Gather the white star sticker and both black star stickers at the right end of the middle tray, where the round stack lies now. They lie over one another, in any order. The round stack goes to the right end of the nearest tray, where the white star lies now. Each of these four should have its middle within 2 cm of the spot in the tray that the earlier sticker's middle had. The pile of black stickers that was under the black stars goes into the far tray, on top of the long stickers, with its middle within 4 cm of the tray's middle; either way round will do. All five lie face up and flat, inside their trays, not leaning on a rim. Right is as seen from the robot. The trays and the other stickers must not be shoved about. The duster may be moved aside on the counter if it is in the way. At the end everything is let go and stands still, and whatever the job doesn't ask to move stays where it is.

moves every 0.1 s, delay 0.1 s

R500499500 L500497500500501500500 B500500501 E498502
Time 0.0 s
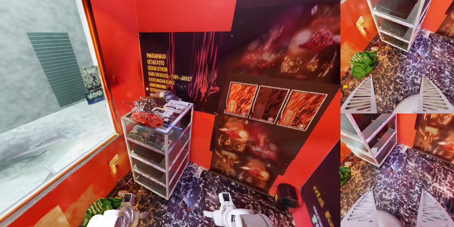C530 R561715346498588548600502499119e551608230 L449715345501588548600500499119e436608229 E500530

L500495501500503500500
L498485501499509500500
L496476500498514499500
L491463502499522500500
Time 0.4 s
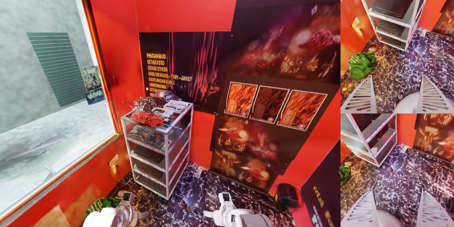C530 R561715346498588548600502499119e551608230 L449713344504588547600499493119e433607229 E500530

L489454503499528500500
L485448503500531502500
L482445504501532503500
L483445504501532504500
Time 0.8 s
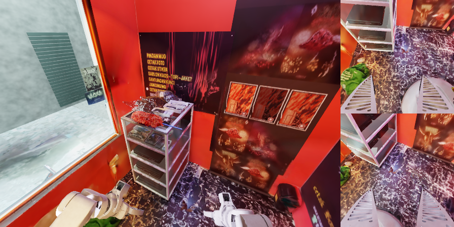C530 R561715346498588548600502499119e551608230 L447694344525589539588496453119e406595237 E500530

L484445505503533505500
L485444506504533507500
L486445504503533508500
L487444505503533509500
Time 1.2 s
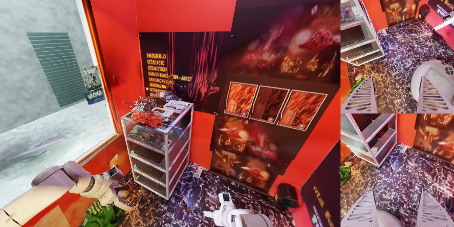C530 R561715346498588548600502499119e551608230 L444675345534589529563501422119e387575246 E500530

L487444506504533511500
L486443507504533513500
L487442508504533514500
L487439511504533515500e497454528
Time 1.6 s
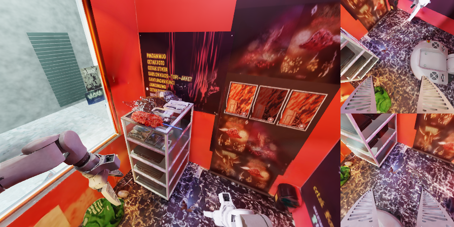C530 R561715346498588548600502499119e551608230 L440655343532594513519507402119e380554257 E500530

L488438512504532515500e499435533
L486434518504531516500
L484426520504533517500e509397541
L484424518503533518500e516393539
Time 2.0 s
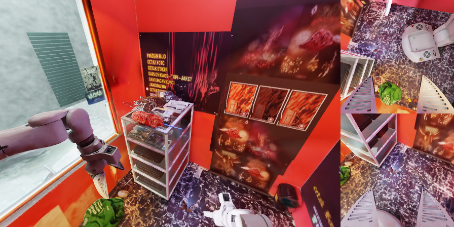C530 R561715346498588548600502499119e551608230 L438640342519598502477506403119e380536269 E500530

L481419516503535519500e523384536
L477423513503530518500e522391527
L471429512503526517500e522399518
L467437512504520515500e518413508
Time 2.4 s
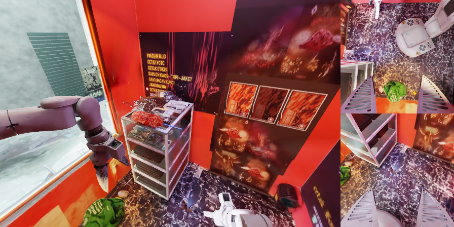C530 R561715346498588548600502499119e551608230 L441634343513599498459504409119e382525278 E500530

L466446512505514513500e514429500
L471455514505508510500e509448495
L483465516505504505500e505468494
L496479513504502501500
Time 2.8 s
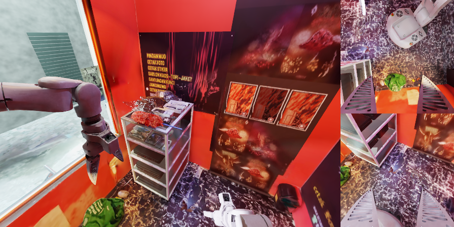C530 R561715346498588548600502499119e551608230 L434621344500600498445498416119e386506281 E500530

L501495503
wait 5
B504498501
B509496501
B513494501
B517492501
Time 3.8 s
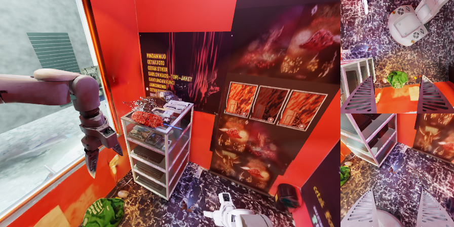C530 R561715346498588548600502499119e551608231 L433618347500600500444500417119e387503281 E500530

B519491501
B520490501
B521490501
B521489501
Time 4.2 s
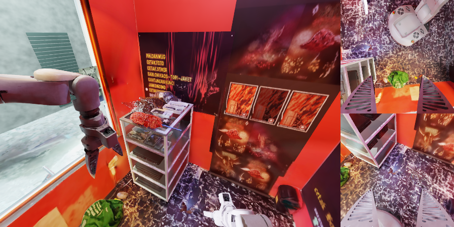C530 R563715350499588548600502499119e553608234 L435618350500600500444500417119e389503284 E500530

B521489501
B521489500
B520489501
B520490501
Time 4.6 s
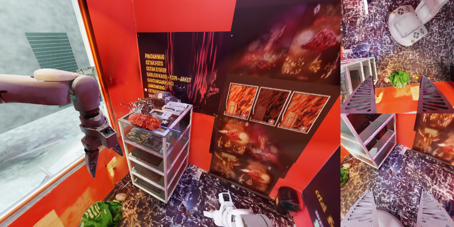C530 R564717347499588548600502498119e554610231 L437620348500600500443500418119e390505283 E500530

B520490501
B520490501
B520490501
B520489501
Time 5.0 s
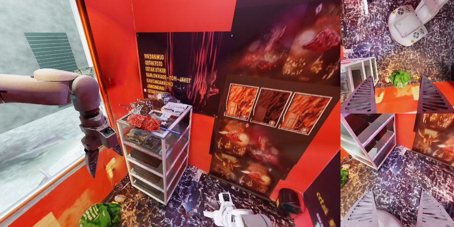C530 R561712349499588548600502498119e550605233 L434615350500600500443500418119e386501285 E500530

B520489501
B521489501
B521489501
B521490501
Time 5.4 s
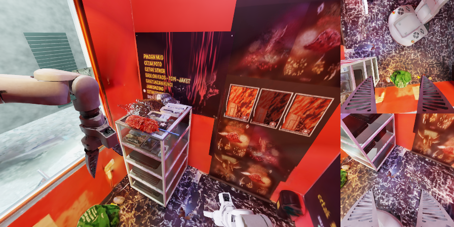C530 R561714347499588548600502498119e550607232 L434617349500600500443500418119e387503284 E500530

B521490502
B520490502
B520490501
B520489501
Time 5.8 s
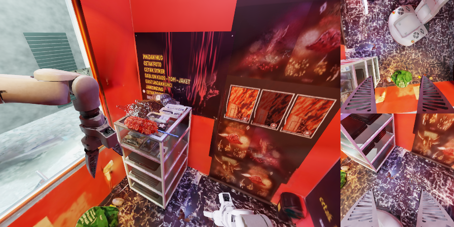C530 R563718348498588548600502500119e554611232 L435621347500600500445500417119e389506281 E500530

B520489501
B520489501
B520489501
B520490501
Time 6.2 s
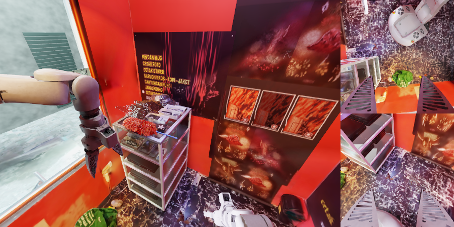C530 R561719346499588548600502498119e551611231 L434621348500600500443500418119e387507282 E500530

B520490501
B521490501
B521490502
B521489502
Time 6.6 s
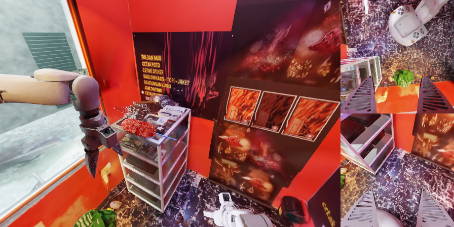C529 R563716347499588548600502498119e552609232 L435619348500600500443500418119e388505283 E500530

B521489501
B520489501
B520489501
B520490501
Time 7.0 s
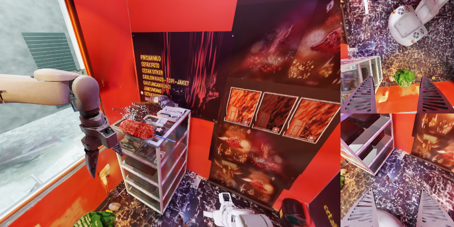C530 R564720345498588548600502499119e555612229 L436623345500600500444500417119e390508279 E500530

B520490501
B520490502
B520489502
B520489501
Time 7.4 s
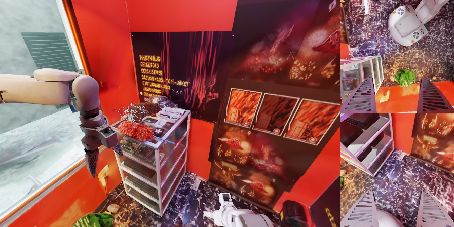C530 R565714346499588548600502499119e556607230 L438617346500600500444500417119e391503281 E500530

B520489501
B521489501
B521490501
B521490501
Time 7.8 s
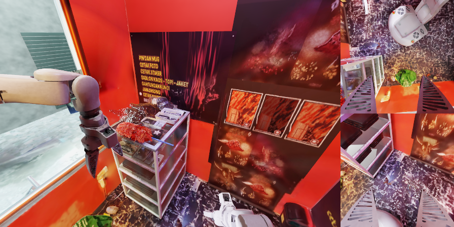C530 R562718347499588548600502498119e551610232 L434620349500600500443500418119e387506283 E500530

B521490501
B520489502
B520489502
B520489501
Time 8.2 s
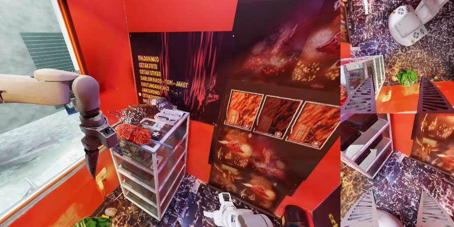C530 R564716348498588548600502499119e555609233 L437619349500600500444500417119e390505283 E500530

B520489501
B520490501
B520490501
B520490501
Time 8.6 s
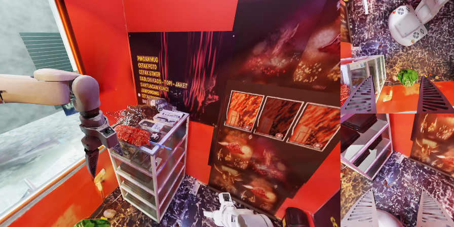C530 R562717348499588548600502499119e552609233 L434619349500600500444500417119e388505283 E500530

B520490502
B520489502
B521489501
B521489501
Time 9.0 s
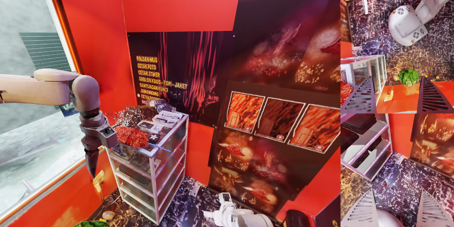C530 R561716346499588548600502498119e550609230 L433619347500600500443500418119e386505282 E500530

B521489501
B521490501
B520490501
B520490502
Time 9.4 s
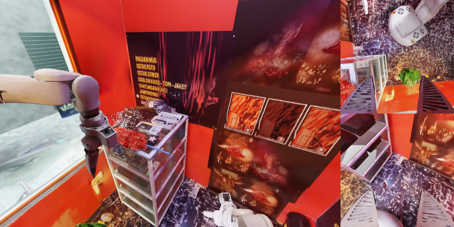C530 R563717348499588548600502498119e553609232 L436619349500600500443500418119e389505284 E500530

B520489502
B520489501
B520489501
B520489501
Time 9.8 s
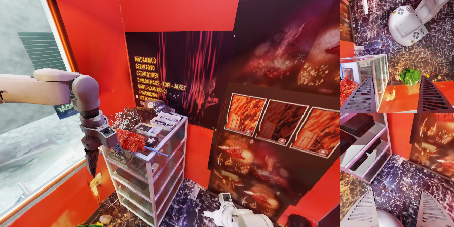C530 R564718345499588548600502499119e553611230 L436621347500600500444500417119e389507281 E500530

B520490501
B520490501
B520490501
B521490502
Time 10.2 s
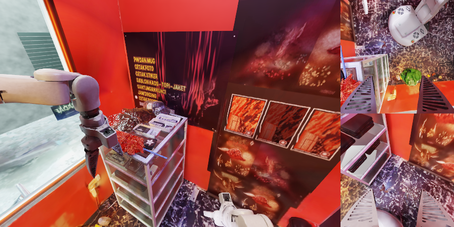C530 R562717345499588548600502498119e551610230 L434620347500600500443500418119e387505281 E500530

B521489502
B521489501
B520489501
B520489501
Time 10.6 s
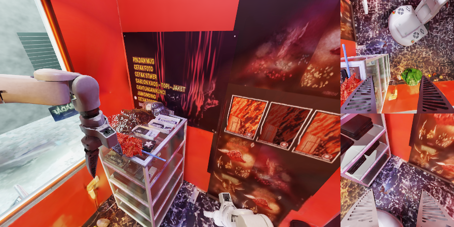C531 R562720345499588548600502498119e551612229 L434622346500600500443500418119e387508281 E500530

B520489501
B520490502
B520490501
B520490501
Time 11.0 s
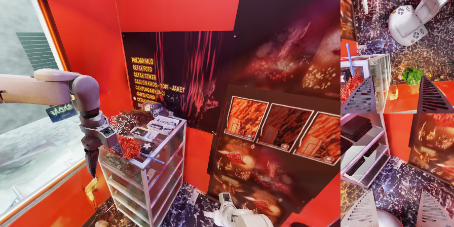C530 R561719347499588548600502499119e552611231 L434621347500600500444500417119e387507281 E500530

B520490501
B520489501
B520489502
B521489502
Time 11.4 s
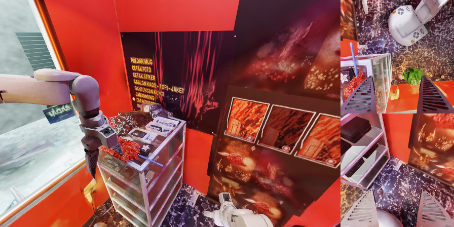C530 R560718349499588548600502498119e549611233 L432621351500600500443500418119e385506286 E500530

B521489501
B521489501
B521490501
B520490501
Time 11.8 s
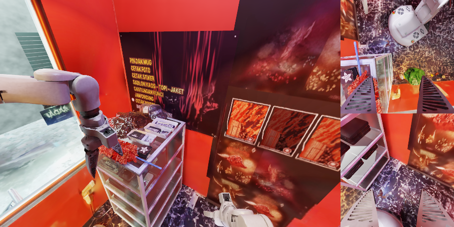C529 R563713349499588548600502499119e553605233 L436615350500600500443500417119e389501284 E500530

B520490501
B520490501
B520489502
B520489502
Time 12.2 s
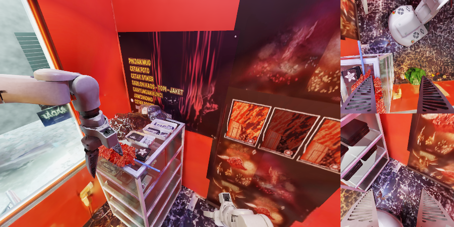C531 R560714349499588548600502499119e550607233 L433617350500600500444500417119e386502284 E500530

B520489501
B520489501
B520489501
B520490501
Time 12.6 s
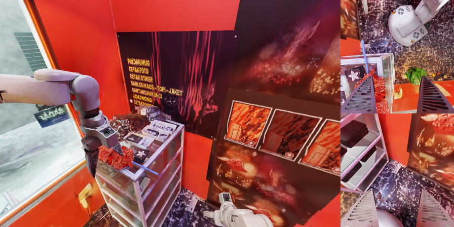C530 R562718345499588548600502499119e552611229 L435621346500600500444500417119e388506280 E500530

B520490502
B520490501
B520490501
B521489501
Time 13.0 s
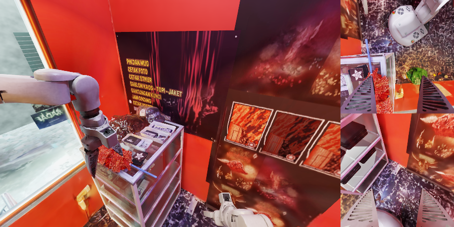C530 R562716348499588548600502498119e551609232 L434619349500600500443500418119e387505283 E500530

B521489501
B521489502
B520489502
B520489501
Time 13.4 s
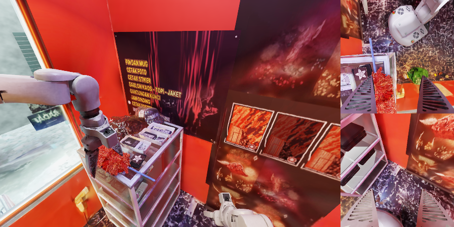C531 R565719348498588548600502499119e556611232 L437621348500600500444500417119e391507282 E500530

B520490501
B520490501
B520490501
B520489502
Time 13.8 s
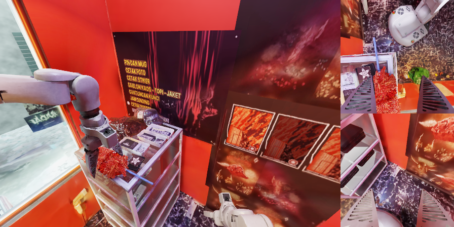C530 R566718344499588548600502498119e555611228 L438621345500600500443500418119e391507280 E500530

B520489502
B520489501
B520489501
B521490501
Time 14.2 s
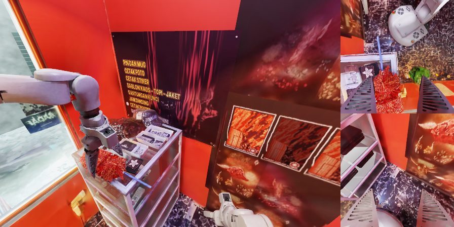C530 R561719347498588548600502499119e552612232 L434622347500600500444500417119e387507281 E500530

B521490501
B521490501
B520489501
B520489501
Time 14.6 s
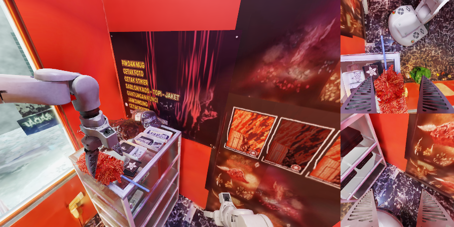C531 R562719345499588548600502498119e552612229 L435622346500600500443500418119e388508280 E500530

B520489502
B520489502
B520490502
B520490501
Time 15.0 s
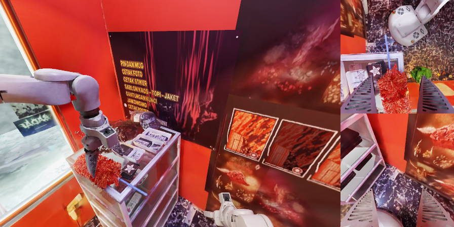C530 R562714348499588548600502499119e552607232 L435617348500600500444500417119e388503282 E500530

B520490501
B520489501
B520489501
B520489501
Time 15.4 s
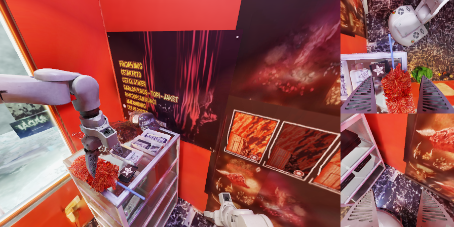C530 R559718346499588548600502498119e549611230 L432621347500600500443500418119e385506281 E500530

B521489501
B521490501
B521490502
B520490502
